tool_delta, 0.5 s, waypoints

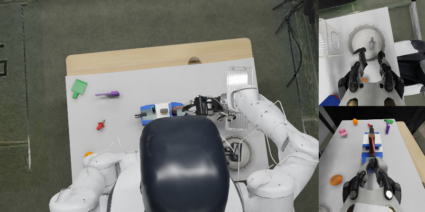R 101 1528 239, -93 35 -9, -10 0 100, 11. L 261 1562 56, 67 74 -6, -8 -1 -100, 32. Camera 1625, 0 99 16, 100 0 0

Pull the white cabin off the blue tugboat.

R500500500500500500489 L423430329504498496501
